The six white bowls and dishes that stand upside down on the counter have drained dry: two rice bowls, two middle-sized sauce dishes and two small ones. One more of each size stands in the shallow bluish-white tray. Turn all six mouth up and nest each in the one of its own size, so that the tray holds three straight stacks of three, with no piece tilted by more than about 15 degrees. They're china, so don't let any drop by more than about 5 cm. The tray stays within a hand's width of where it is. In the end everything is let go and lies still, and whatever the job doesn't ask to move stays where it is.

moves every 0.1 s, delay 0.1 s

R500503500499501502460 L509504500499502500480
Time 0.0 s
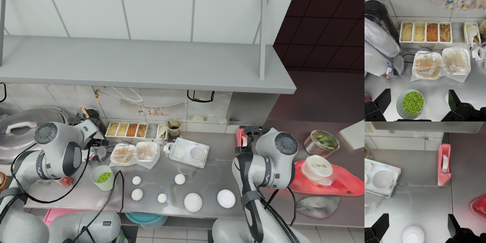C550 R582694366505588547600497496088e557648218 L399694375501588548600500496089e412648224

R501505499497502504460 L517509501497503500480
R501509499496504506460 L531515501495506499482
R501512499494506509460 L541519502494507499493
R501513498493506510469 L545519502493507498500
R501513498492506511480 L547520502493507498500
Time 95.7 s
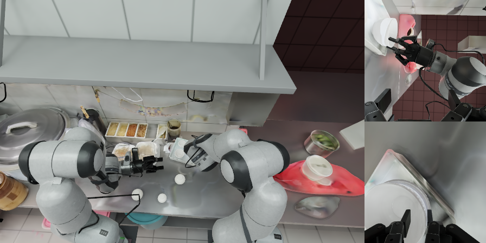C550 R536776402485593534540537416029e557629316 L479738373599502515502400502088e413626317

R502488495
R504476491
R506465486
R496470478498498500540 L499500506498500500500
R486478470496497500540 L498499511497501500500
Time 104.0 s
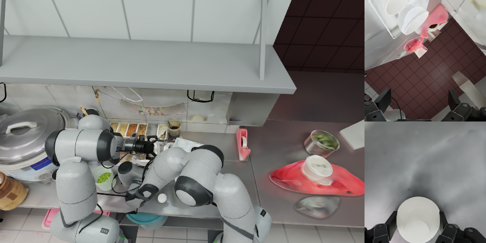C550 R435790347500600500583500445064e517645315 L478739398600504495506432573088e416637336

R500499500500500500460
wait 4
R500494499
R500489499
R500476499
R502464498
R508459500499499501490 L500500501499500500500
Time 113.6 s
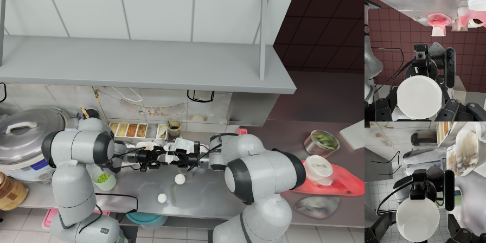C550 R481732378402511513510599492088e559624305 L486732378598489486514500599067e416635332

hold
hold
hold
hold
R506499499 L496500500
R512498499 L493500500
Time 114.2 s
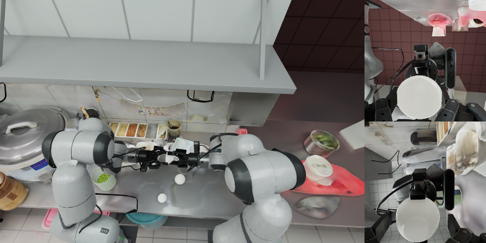C550 R481732378401511513510599492088e559624305 L486732378598489485515500599067e416635332

R522497498 L487501501
R530495498 L481502502
R525494497 L483503504501502503490
R516494495500501503500 L487505505502503505490
R507495493500501503500 L495508510504506511490
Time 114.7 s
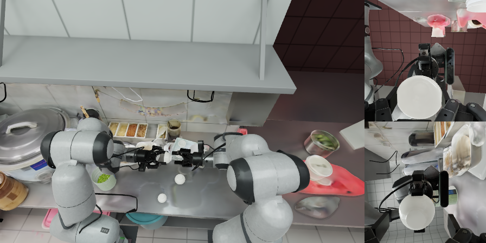C550 R488732379402513512513599492088e560624304 L483732379598490486514500599067e415635332

R502495492500500503500 L500512513506508517490
R501495493500500503500 L503515516508509522490
R501495493500500503500 L506515518509510525490
R502496494 L507516518510511526490
R503498497 L506516519510511526490
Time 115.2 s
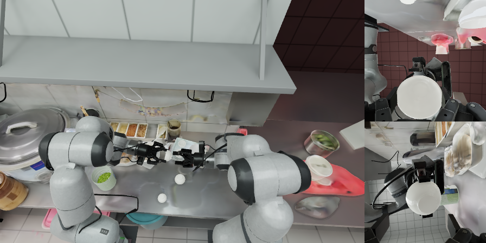C550 R488732378401512512511599491088e561624303 L484736384597511477523497597067e417632329

R503499499 L506518519510510526490
R502499501 L505520519510510527490
L506521519510510527490
L507521519510510527490
L507521520510509526490
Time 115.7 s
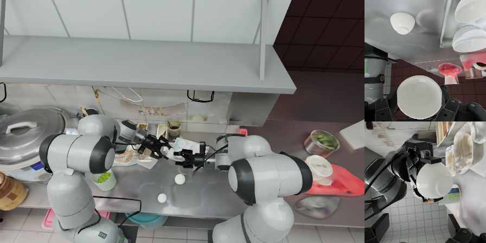C550 R489731377401511513510599491088e561624303 L487741390584544470536494593067e420630324

L507522520510509526490
L507523521511509526490
L507524521511508526490
L508525522512508526490
L508527523512508525490
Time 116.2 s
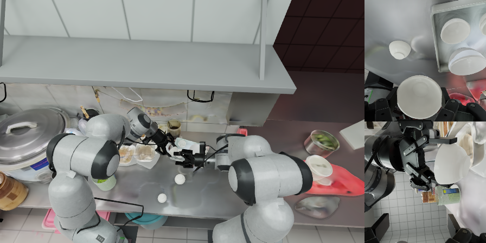C550 R489731377401511513510599492088e561624303 L491747397562572470547495588067e425630322

L508530524512508525490
L508533525512508525490
L509536527513509525490
L509537528514509525490
L509536528514508523490
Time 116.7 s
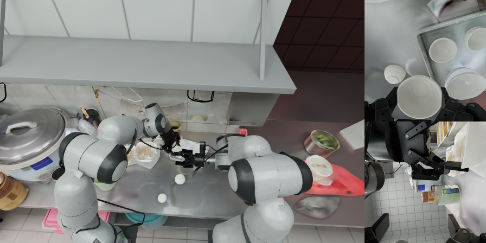C550 R489731377401511513510599492088e561624303 L495754403535591480557497582067e432632322

L507533526512507520490
L504530524510506518490
L499523519507504513490
L497521518506504511490
L496519517506503510490
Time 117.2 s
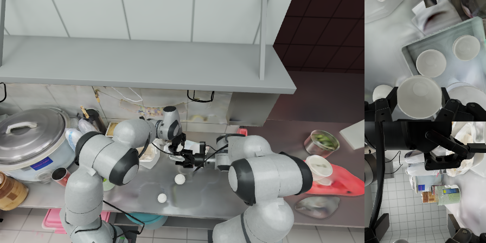C550 R489731377401511513510599492088e561624303 L500762408514599491563498577067e441636324

L496519516506503509490
L498518515506503509490
L499518514505503509490
L499518514505503509490
L498518513505503509490
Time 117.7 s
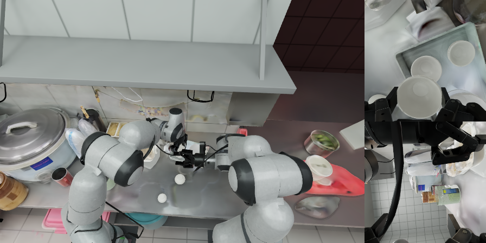C550 R489731377401511513510599492088e561624303 L501765411506600496565499576067e444638325

L497516512504503507490
L496514510502502505490
L495511509501502504490
L494510509501501503490
L494510508501501503490
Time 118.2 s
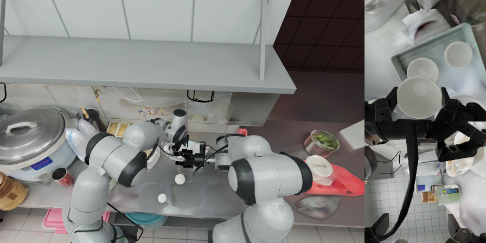C550 R489731377401511513510599492088e561624303 L502766412503600499567499575067e447640325

L494510506501501503490
L495509505501501503490
L498507504
L500503503
hold
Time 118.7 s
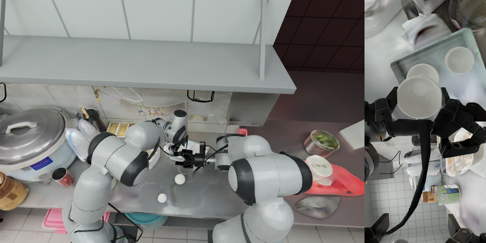C550 R489731377401511513510599492088e561624303 L500769414500600500567500574067e448641326

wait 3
L499499498
L499499498
L499499498
L499499498
L499499498
L499499498
L499499498
L499499498
L499499498
L499499498
L499499498
L499499498
hold
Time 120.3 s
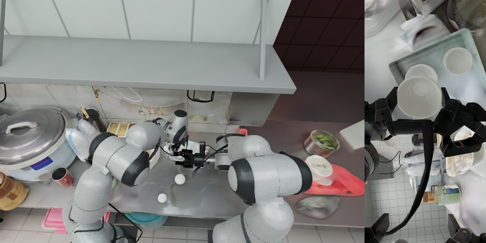C550 R489731377401511513510599492088e561624303 L500769415500600500567500574067e448641326

hold
hold
hold
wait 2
L500516503
L499530505
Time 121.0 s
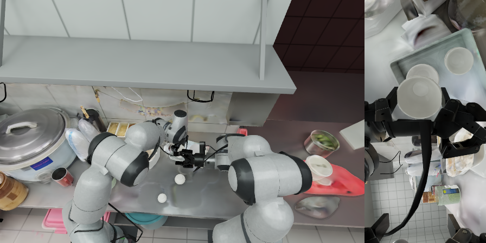C550 R489731377401511513510599492088e561624303 L500769414500600500567500574067e448641326

L500538505
L501542505
L503536505
L505527505
L506517505498500497490
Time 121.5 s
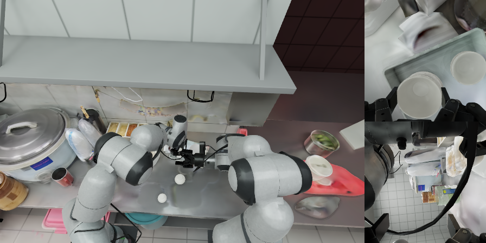C550 R489731377401511513510599492088e561624303 L498779414498600501567500574067e451645329

L506510505498500497490
L506510504498500497490
L506510504498500498490
L506510503498500498490
L506510503498500498490
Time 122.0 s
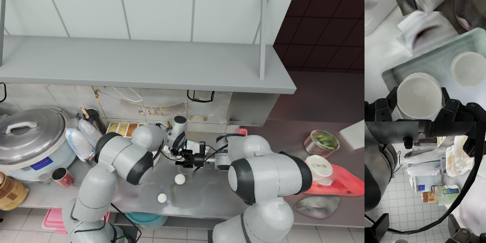C550 R489731377401511513510599492088e561624303 L498780415498600502567500574067e451646329

L505510503498501498490
L503509502
L501508501498501500514
L501508500499501500513
L501507500499500501513
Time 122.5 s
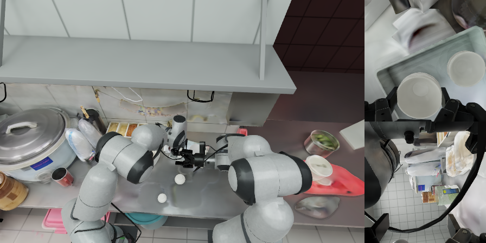C550 R489731377401511513510599492088e561624303 L500781416501600500567499574070e451647331

L501505500499500500507
L502499502
L501494500
L500493500
L500493499
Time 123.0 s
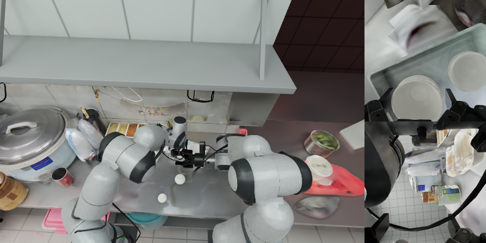C550 R489731377401511513510599492088e561624303 L500784416500600500567500574080e452649332

L499494498
L498495497
L498495496
L498491496
L497486495
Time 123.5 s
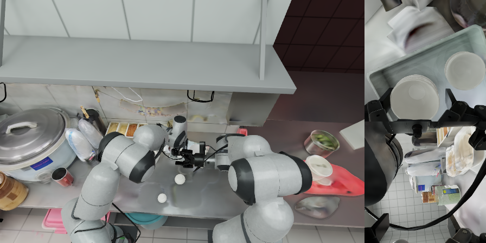C550 R489731377401511513510599492088e561624303 L500782417501600500567500574080e452648332

L497475496
L497466496
R505504497497500500500 L496470492500501501508
R510507495494501501500 L494477487500502501508
R521512490488501502500 L492485477499504502506
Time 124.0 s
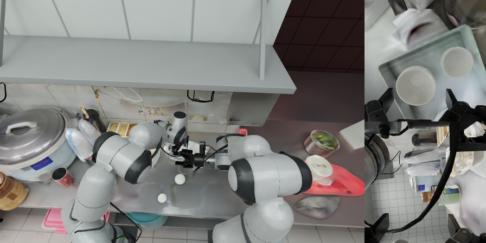C550 R489731377401511513510599491088e561624303 L502773416503600499567499574085e449644329

R531517487482502503500 L491490467499506502500
R541516484478502505500 L492493458499507502500
R546513483475501506500 L492494452500508501500
R548508486474501507500 L490499449501508501500
R547504488473501508500 L489504449503508500500
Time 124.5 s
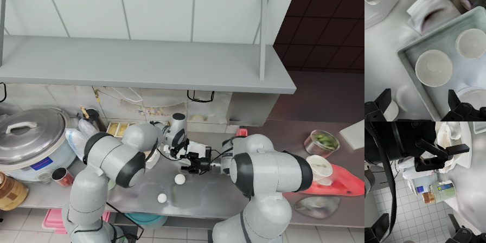C550 R499738374402512515507595471088e564625307 L501770404503600495572501570088e445638324

R533499491480501507500 L489505463504506501500
R529497492480500507500 L490510464505506501500
R526495493479499507500 L492513464505507501500
R522494493482498506500 L494512471505506501500
R521494495482498506500 L497514469504506502500
